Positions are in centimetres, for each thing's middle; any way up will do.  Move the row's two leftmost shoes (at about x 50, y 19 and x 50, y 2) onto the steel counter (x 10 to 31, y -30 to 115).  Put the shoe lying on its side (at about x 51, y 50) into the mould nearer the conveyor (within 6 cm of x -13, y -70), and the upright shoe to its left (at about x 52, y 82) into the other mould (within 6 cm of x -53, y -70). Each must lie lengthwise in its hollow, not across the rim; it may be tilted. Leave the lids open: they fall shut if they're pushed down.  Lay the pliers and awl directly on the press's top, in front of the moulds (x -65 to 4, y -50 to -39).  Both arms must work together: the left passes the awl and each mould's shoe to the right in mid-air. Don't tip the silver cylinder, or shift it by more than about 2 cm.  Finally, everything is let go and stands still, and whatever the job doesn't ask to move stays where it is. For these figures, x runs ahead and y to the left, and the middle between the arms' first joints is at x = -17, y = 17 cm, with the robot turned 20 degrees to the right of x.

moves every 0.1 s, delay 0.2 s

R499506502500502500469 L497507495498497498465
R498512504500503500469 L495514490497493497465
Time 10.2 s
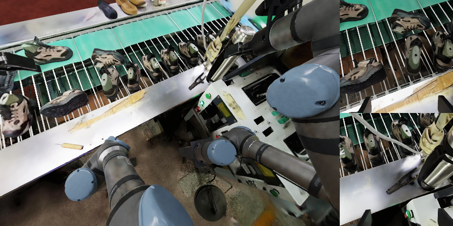C571 R574585349492587549598498520087 L395583311491588547598500520088

R496528510501508500469 L488532478492484493465
R494543514502512500490 L483548466488476489490
R492560520502517500485 L477564454483467485480
R490574524503521500500 L473576446480461483494
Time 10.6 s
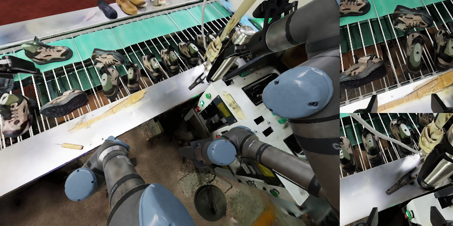C571 R573588350494587549599498517064 L394586309491589545597498525066

R489583527503524500500 L471583440478457481500
R488588529503525500500 L469587438477455480500
R488591529503526500500 L469589436477455479500
R487592530503526500500 L470590436477455479500
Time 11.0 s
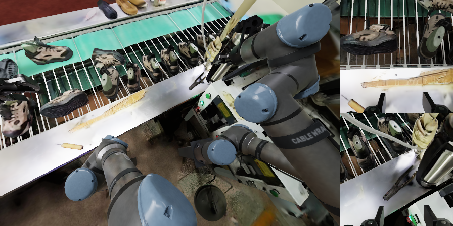C571 R571604355502586551600498500056 L387603297492596528584491554053

R487592529504526500500 L471592437479457480500
R488593529504527500500 L473593438480459481500
R488592529504527500500 L475595441483463482500
R488592529504526500500 L476597443485466483500
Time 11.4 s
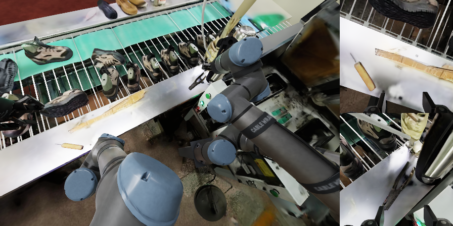C571 R568626363513585552598498479056 L380625282503600508557492582053

R489587527503525500500 L479596448488471485500
R490582525503523500500 L482594452490475487500
R491571521502520500500 L486584460493480490500
R492561518502517500500 L489575466495485492500
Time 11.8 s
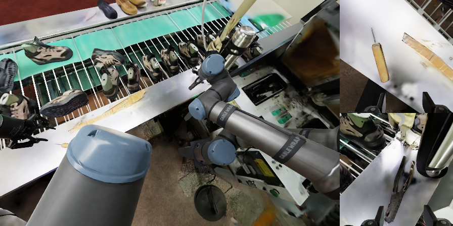C571 R565647370524583550591499458056 L373648268516599498530497595053

R494547514502513499500 L492559475497489494500
R496536511501510499500 L494545481498492496500
R497523507501507500500 L497530488499495498500
R497513505501504500500 L498518492500497499500
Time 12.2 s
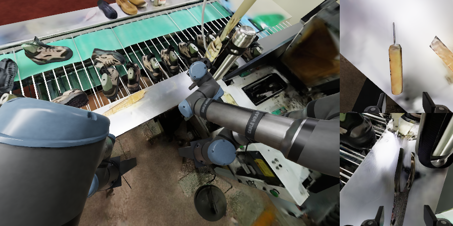C571 R563663374531582547583500445056 L370666260524597496516500599053

R498507503 L499510496
R498503502 L500505498
R499501502 L500502499
hold
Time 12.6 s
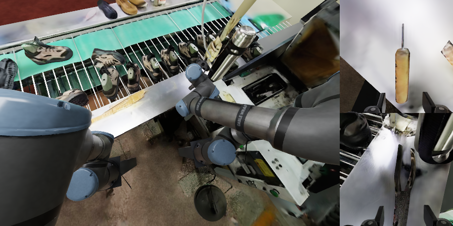C571 R563667375534582546581500441056 L370671258525597497513500599053

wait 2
R503507505 L496508501
R506514510 L493516502500501500500
R513526517 L488526503
R518537523500501500500 L485533503500502499500
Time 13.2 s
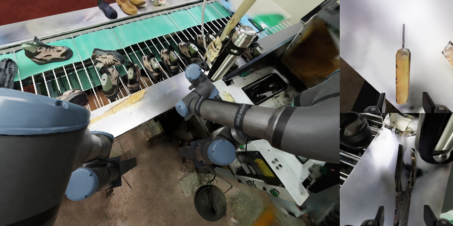C571 R563668376534582546581500441056 L369672257525597497513500599053

R519540524 L486536503
R519539523 L487537503
R517537521 L490534502
R515534519 L492530502
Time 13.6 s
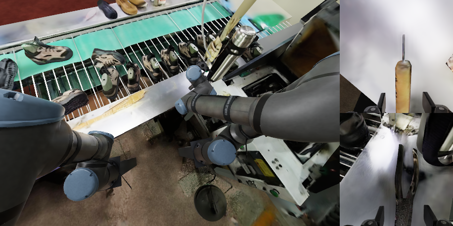C571 R566675381534582546580500441056 L366679258526597497514500599053

R513530517 L495521501500501500460
R511527514 L497513501500501500460
R508518510500500500460 L499506500500501500460
R505511506500500500460 L500502500
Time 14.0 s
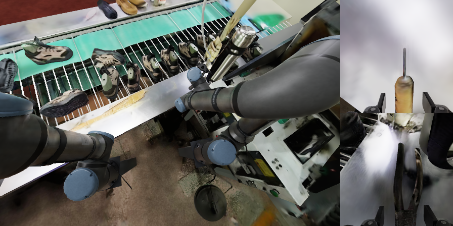C571 R570683385534582546580500440056 L364686258526596497514500599053

R503505504500500500460 L500500500500500500462
R501501502 L500499500499500500475
R500499501500500500460 L500493500499500500475
R500499500500500500468 L500487500499500500475
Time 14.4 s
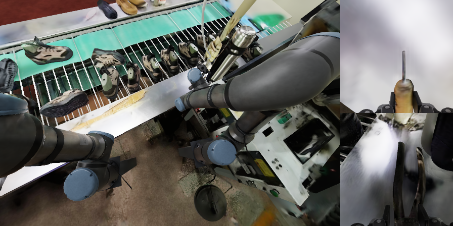C571 R571687387534582546580500440036 L364687259526596497515500599026

R497491498500500500468 L499473500
R494484496500500500468 L499461500
R482474488 L499456500
R470467482500500500469 L499454500
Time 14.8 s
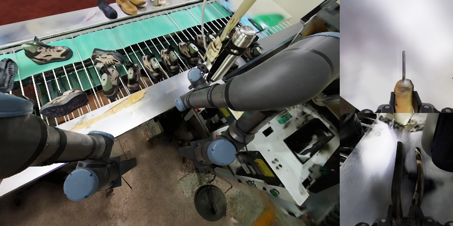C571 R571686387534582546580500440031 L364684259526596496515500599026

R461466476500500500469 L499461500
R455468471500500500469 L499468500
R460474474 L499478500
R467480478 L500486500
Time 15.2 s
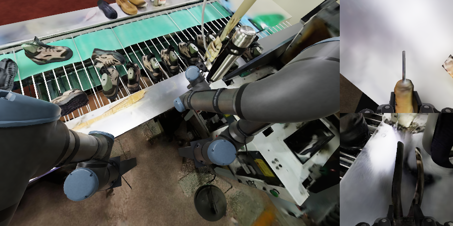C571 R565679384534582546580500440031 L364674259526596496515500599026

R478487485 L500492500
R487492490 L499496500
R493496494 L499498500
R497498497
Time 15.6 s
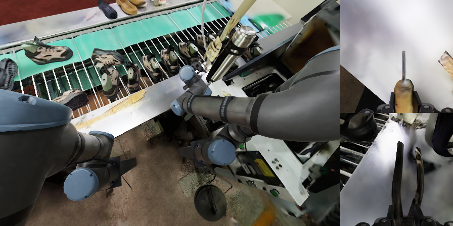C571 R557674379534582546580500440031 L364670259526596496515500599026

R499499498
hold
hold
hold
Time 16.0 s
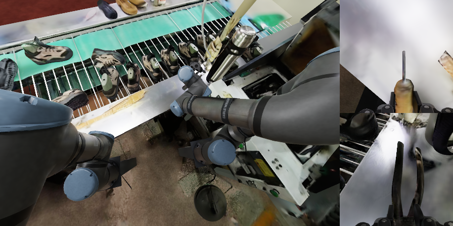C571 R556673378534582546580500440031 L364670259526596496515500599026

R502492496500498500490 L503495504
R504485492500495500490 L507490509
R510466482500488500490 L517478521
R516449473500482500490 L525467531501499500490
R521432464500475500490 L535455543
R525420457500471500490 L542446552501498500490
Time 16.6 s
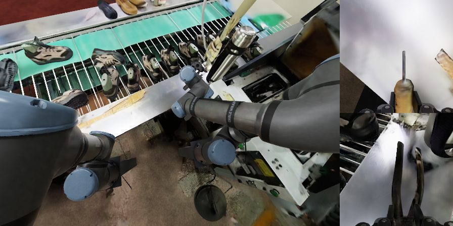C571 R557669376532582548583500444031 L365668261526596495515501599026

R533418450500467500490 L547440558
R541419444500466500490 L550436561500497500490
R554434438500466500490 L551434562
R565448433500466500490 L553433562
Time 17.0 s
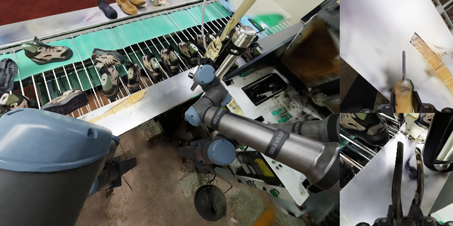C571 R562651366521582554593500464031 L374656272526597496514500599026

R574465430500468500490 L555434562500498500490
R580477428500469500490 L557435561500498500490
R583485427501470500490 L561437560
R584488427501471500490 L564439558500497500490
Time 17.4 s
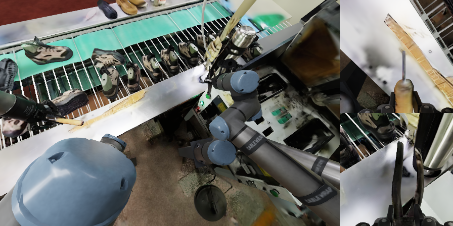C571 R578637351505582557600500491031 L386640287526597496512500599026

R584489427502471500490 L569442556
R584488428502471500490 L572445554
R585488428503472500490 L576449552500498499490
R587488427503471501490 L580451550
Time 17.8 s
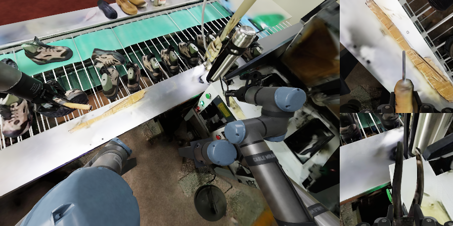C571 R598635334491583555599500515031 L401625302525597497510501600026

R586496429503474501490 L583455547500498499490
R584503431503475502490 L586458544
R574516439503481502490 L585463539500498500490
R564529448504486502490 L583467536
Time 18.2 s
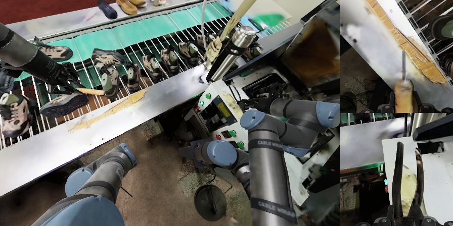C571 R615634319481584551594500535031 L419613314526597497508500600026

R549534460503491501490 L574472530500498500490
R534535471503495501490 L565477525
R521531483502498500490 L550482520
R512526490 L539487515
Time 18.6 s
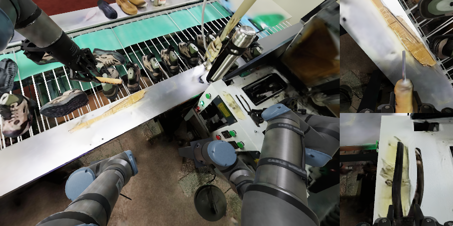C571 R631640307473583549588501547031 L438605323525597498507501600026

R506519495 L525492510
R503512498 L515495506
R502506499 L508498503
R501503500 L504499502
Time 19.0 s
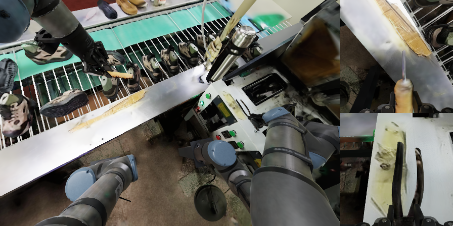C571 R635646303473582550588500548031 L448601327525597498506500600026

L502500501
hold
hold
hold
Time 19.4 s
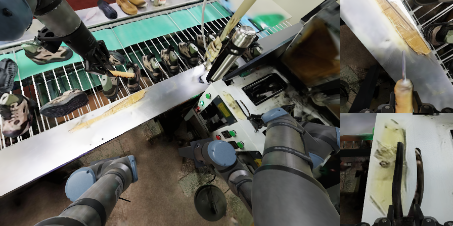C571 R635648303473582550588500548031 L450600327525597498506500600026

R500500501500500501522
R500500501500500501522
R500499500500500500522
R500499500500500500522
R500491500500500500515
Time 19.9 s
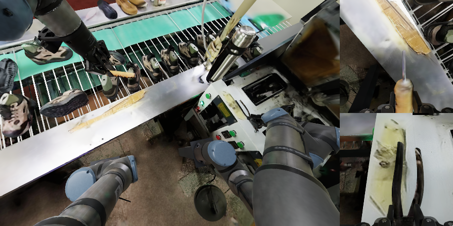C571 R635648303472582550588500548034 L450600327526597498506500600026

R500482499
R495463501
R490447502500499500500
R475439509499497499500
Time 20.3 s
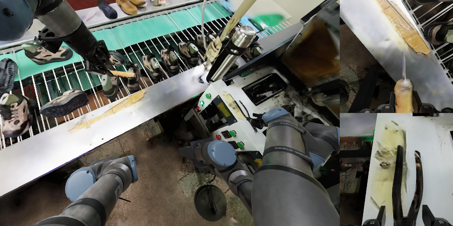C571 R635646303472582550588500548052 L450600328526597498506500600026

R462436515498495498500
R443442524497492497500
R428449531496490496500
R417455537495489496500
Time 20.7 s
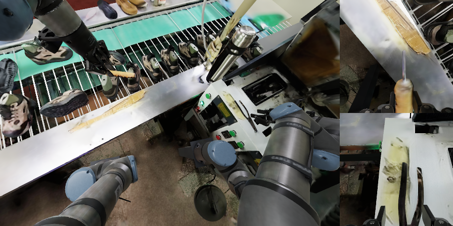C571 R630633305472582549587500550052 L450600328526597498506500600026

R411458540495489496500
R408460542495488496500
R406461542495488496500
R404461541495488496500
